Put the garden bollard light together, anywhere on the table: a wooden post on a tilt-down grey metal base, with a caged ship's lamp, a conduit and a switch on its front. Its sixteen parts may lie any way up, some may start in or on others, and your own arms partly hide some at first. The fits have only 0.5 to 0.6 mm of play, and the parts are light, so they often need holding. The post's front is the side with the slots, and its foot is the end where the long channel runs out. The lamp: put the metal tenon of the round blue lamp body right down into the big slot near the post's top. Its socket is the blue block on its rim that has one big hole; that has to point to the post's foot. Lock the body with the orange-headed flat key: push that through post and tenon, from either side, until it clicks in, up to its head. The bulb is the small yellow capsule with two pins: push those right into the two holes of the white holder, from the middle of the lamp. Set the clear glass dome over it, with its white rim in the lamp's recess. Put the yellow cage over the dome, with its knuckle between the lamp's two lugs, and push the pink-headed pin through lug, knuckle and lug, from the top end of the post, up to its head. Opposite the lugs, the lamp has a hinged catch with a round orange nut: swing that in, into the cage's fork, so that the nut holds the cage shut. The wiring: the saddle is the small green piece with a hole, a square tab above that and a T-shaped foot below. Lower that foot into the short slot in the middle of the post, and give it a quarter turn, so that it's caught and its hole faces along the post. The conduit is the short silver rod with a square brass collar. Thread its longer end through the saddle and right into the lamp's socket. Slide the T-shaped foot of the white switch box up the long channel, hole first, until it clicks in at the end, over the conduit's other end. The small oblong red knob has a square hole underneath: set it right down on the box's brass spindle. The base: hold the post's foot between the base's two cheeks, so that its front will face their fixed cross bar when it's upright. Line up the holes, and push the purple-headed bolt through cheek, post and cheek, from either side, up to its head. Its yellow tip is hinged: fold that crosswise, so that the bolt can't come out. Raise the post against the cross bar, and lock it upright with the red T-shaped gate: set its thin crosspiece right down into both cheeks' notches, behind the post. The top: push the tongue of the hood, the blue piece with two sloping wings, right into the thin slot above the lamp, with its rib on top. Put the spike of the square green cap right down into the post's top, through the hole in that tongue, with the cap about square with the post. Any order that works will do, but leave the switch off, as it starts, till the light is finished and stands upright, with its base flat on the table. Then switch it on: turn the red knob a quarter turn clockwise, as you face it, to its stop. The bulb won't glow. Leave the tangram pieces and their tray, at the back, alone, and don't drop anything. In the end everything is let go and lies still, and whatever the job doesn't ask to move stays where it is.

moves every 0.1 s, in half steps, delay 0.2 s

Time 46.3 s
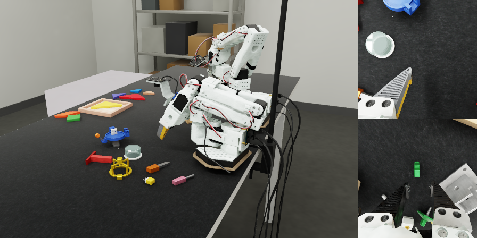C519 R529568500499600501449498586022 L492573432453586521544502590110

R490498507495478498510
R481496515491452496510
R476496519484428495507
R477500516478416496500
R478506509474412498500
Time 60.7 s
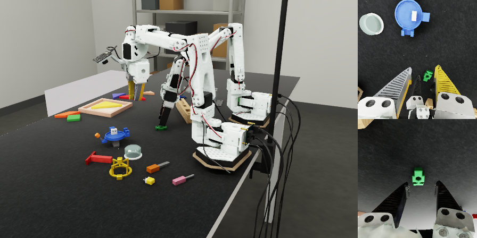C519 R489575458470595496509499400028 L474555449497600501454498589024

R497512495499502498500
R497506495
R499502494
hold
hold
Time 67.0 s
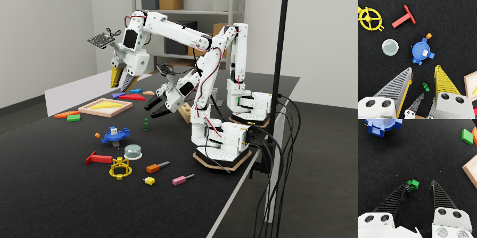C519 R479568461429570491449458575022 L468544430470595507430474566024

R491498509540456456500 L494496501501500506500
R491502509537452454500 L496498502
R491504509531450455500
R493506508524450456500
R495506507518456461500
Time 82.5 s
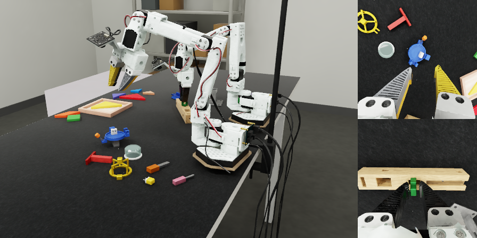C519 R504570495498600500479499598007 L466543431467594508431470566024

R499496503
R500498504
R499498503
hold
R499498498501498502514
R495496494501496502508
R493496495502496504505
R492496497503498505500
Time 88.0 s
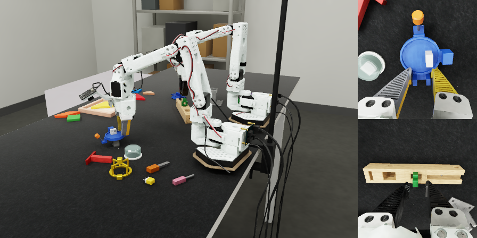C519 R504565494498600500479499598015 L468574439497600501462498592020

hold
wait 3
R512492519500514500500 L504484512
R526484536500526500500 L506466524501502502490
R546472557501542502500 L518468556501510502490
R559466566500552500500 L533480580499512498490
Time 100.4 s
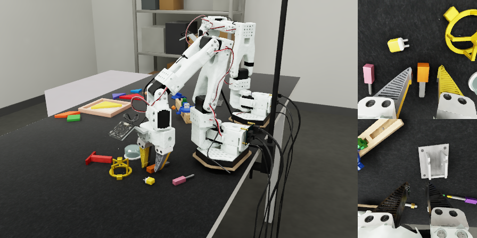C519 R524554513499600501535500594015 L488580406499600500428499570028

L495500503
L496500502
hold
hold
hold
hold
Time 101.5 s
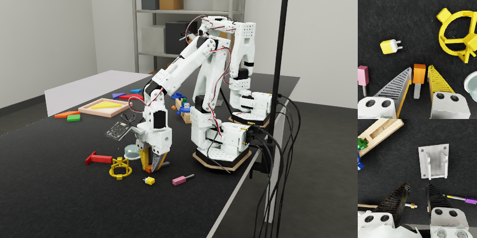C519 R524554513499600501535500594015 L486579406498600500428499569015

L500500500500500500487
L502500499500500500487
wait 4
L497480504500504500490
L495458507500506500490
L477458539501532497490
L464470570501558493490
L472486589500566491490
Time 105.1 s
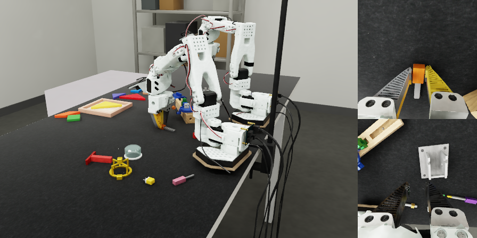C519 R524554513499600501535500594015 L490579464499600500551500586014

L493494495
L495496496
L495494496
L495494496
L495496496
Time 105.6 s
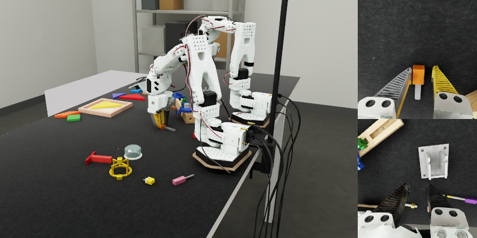C519 R524554513499600501535500594015 L490579464498600502550500586021

L495494496
L496496497
L497496499
hold
hold
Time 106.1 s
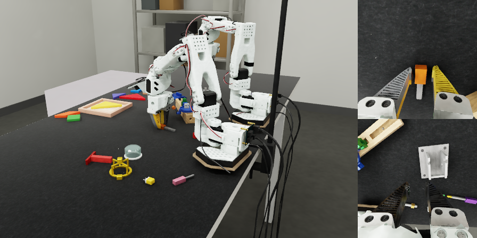C519 R524554513499600501535500594015 L490579464498600501549500587021

hold
hold
R481504499503476501513 L495480498500498500500
R462508497503452501513 L489464497500494500500
R443514487503428501508 L466458477500478500500
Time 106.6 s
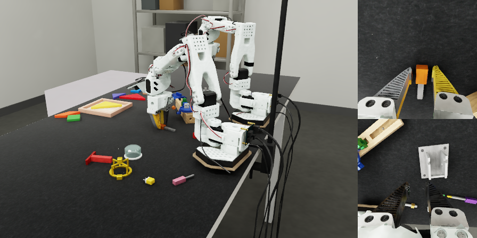C519 R524555513499600501533500595019 L489578464497600503549499587021

R434518478503414501500 L449462454496464497500
R432518470503408501500 L444464439498456496500
R432520465502406499500 L447464433498456496500
R433520458502406499500 L455468431498458496500
R435520453503406501500 L462470436498460496500
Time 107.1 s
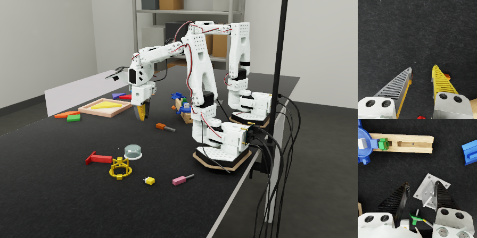C519 R511559508499600500467499594027 L477570455494600504525498597021

R439518448504406503500 L475476448497470495500
R441518443503406501500 L484480456498476496500
R445518438503406501500 L497490477497486495500
R450518434503406501500 L503494494498496496500
R457518430503408501500 L508496498
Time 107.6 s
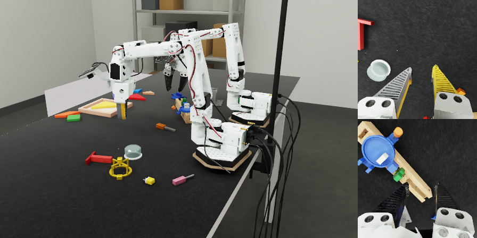C519 R496564495499600500407499537027 L467564441493600502497497600021

R460520426503406501500 L510498497497500495500
R465518424503406501500 L508498498497500495500
R469520419503406501500 L508498498496498493500
R476516424502416504500 L505500497
R484516430501424502500
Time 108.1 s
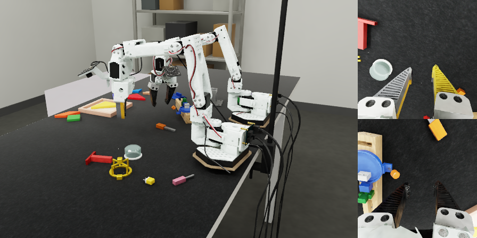C519 R486570477499600500411499454027 L467563441493600502496498600021

R488510447501440502500
R493508461501456502500
R495502478501478502500
R496500488499492503500
R497498495
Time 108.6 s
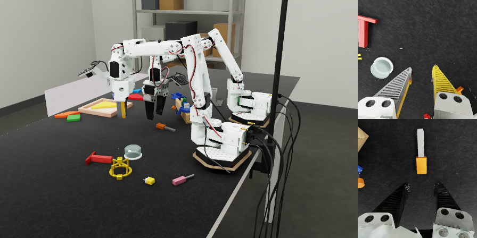C519 R484573464499600500446499416027 L468563441495600502496498600021

R497498495
R497498495
R499498494
hold
hold
hold
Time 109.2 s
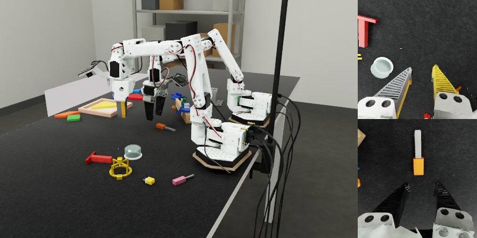C519 R484573463498600500448499415027 L468563441495600502496498600021

hold
R515506494500502500500
R529512487500506500500
R525520492
R510524497501502497500
R504522500
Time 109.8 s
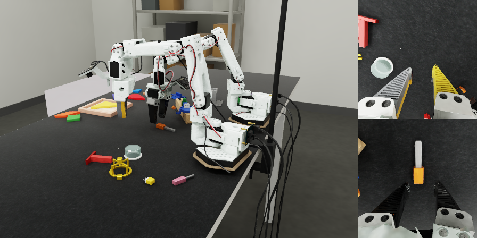C519 R486575462497600500449498414027 L468563441495600502496498600021

R505522497
R499514494
R495506494500504500500
R494502497
hold
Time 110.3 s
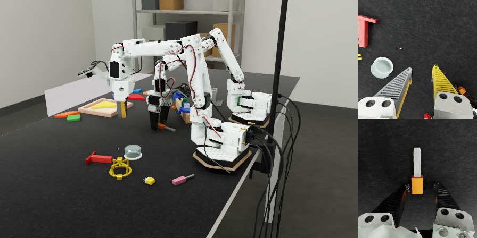C519 R487579461497600500449499414027 L468563441495600502496498600021

hold
hold
hold
hold
hold
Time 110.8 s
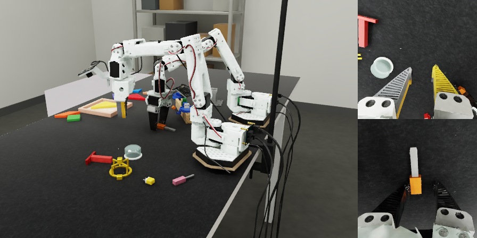C519 R486579461497600500448498415027 L468563441495600502496498600021

R500500500500500500473
R502500499500500500473
R501500502500500500485
R500500500500500500487
R500500500500500500487
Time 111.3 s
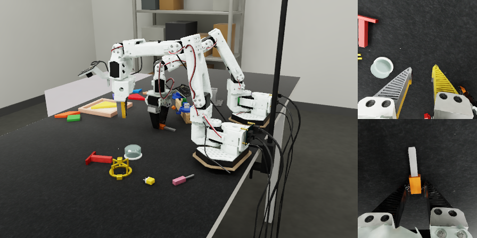C519 R486579461497600500448498415014 L468563441495600502496498600021

R502500499499500498488
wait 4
R498484510500492500490
R497470520500486500490
R501482540500464496490
R499496559500446496490
R506504567498442492490
R511506569497440490490
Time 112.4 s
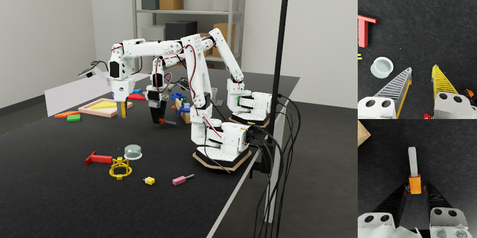C519 R486576466499600500473499404014 L468563441495600502496498600021

R518506556496448493490
R526508541494456492490
R519504510498476496490
R511500486501498502490
R506498486
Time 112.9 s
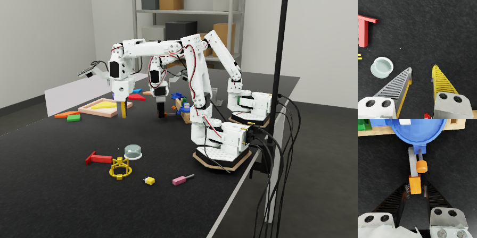C519 R489578477505600498515497401014 L468563441495600502496498600021

R499496494
hold
hold
hold
L513500520504516512518
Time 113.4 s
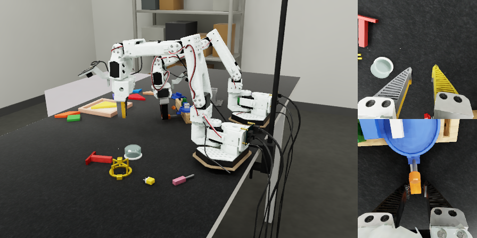C519 R491578475506600498517497401014 L468563441495600502496498600021

L524500542508534520518
L536496560519554540512
L544494572528568553500
L559496571531572556500
L568498566535574554500
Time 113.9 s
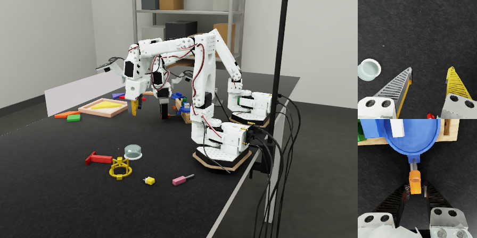C519 R491578476505600498517497401014 L475563449482598511524493597038

L572502557537572553500
L571506549538570552500
L565518534527562543500
L557528522519552533500
L567524528507552519500
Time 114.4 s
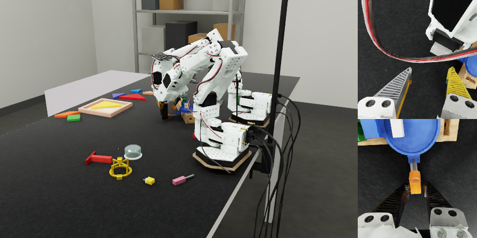C519 R491578475505600498517497401014 L495566464464573559583497555038

L583524534494556505500
L550524539497536504500
L511530539502514504500
L498524530504504503500
L497512529508504503500
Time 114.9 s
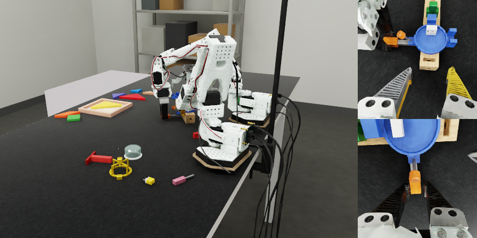C519 R491578475505600498517497401014 L508575471481573566597503524038

L500504522510502502500
L506500512508502498500
L508496512509502500479
L506494511511502499479
L500500500503500501486
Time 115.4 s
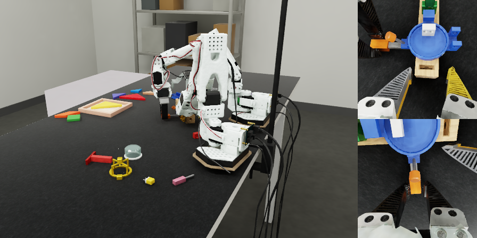C519 R491578475505600498517497401014 L509578473482573566597503522035

L494508488496498502494
L494504492498498501494
L498502496500500500494
L497504495500500500504
L498502496
L498502496
L497502495
L500504496
L498502496
L498502496
hold
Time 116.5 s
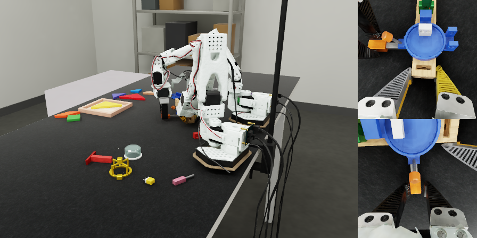C519 R491578475505600498517497401014 L509579473483572567598503522025

R502500504501502502490 L499502498500500500490
R504500507501504502490
R504500507
R505500504500498500490
R505500504 L503506494495500498490
R505500504 L504508491495500498490
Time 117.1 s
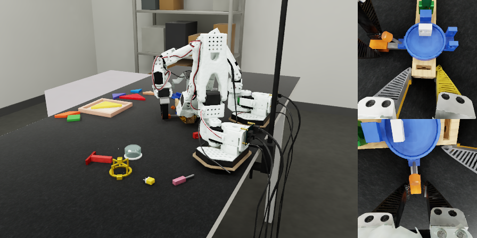C519 R491578475504600498517497401014 L509579473482572567597503522025

R505500504 L504512487490502498490
R503500505 L507516483487502498490
R503500505 L509518482487502498490
R503500505 L507516483487502498490
R507500505498502496490 L507516483487502498490
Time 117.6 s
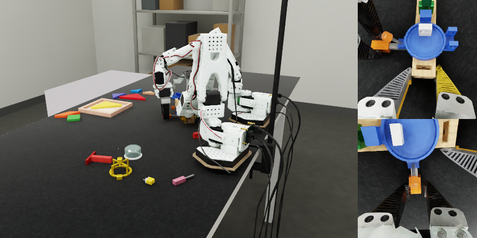C519 R492578475504600498517497401014 L509579473482572567597503522025

R509500504499502494490 L506514486490502498490
R508504503 L506514486490502498490
R505506502 L506514486490502498490
R504506498 L508514485490502498490
R506506495 L504512487492502497490
R506502495500502496490 L503510489495500498490
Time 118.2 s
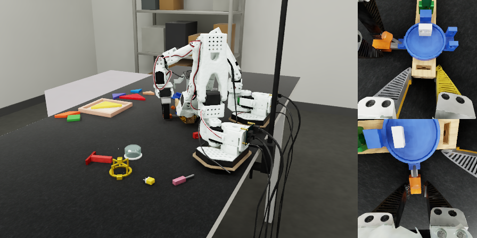C519 R492578476505600498516497401014 L509579473482572567597503522025

R505500497 L503508492
R504500500 L503506494
R503500505499498498490 L503506492
R505502504 L503506492
R505502502 L503506494
R501500502500500500490 L508508494495504498490
R499498503500500504490 L512508494495506498490
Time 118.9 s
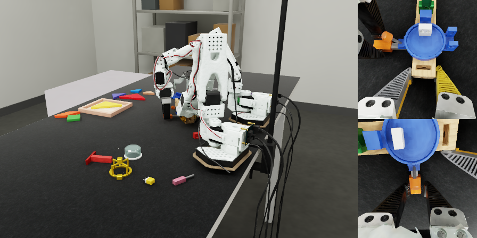C519 R492578476505600498516497401014 L509579473482572567597503522025

R500498504 L511506494495504498490
L506506495
L505508493
L505506493
L508506494
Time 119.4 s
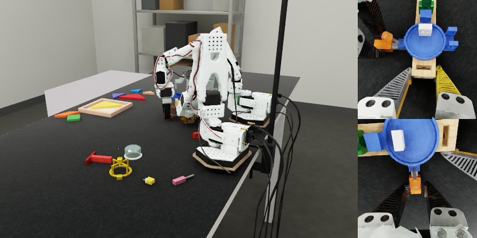C519 R492578476504600498516497401014 L509579473482572567597503522025

L508508494
L506506495
L506506495
L506506495
L506506495
R506504499500500496490 L502506495497500499490
R513504500498500492490 L497506495497498499490
R515506499497500490490 L495504494497496499490
R515508499497500490490 L493504495
R517506498497502490490 L493504495497496499490
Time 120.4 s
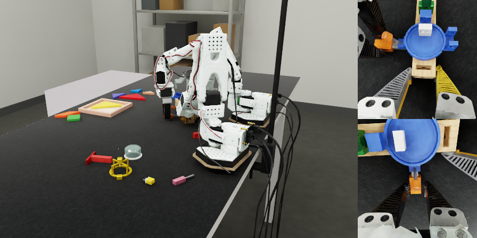C519 R492578476504600498516497401013 L509579473482572567597503522025

R520508499498502488490 L492506493
R521508501498502488490 L493504495
R515506499498500492490 L493504495497494499490
R518506500499504494490 L492504493497494499490
R521506501499510494490 L492504493
R520504499499500494490 L493504495
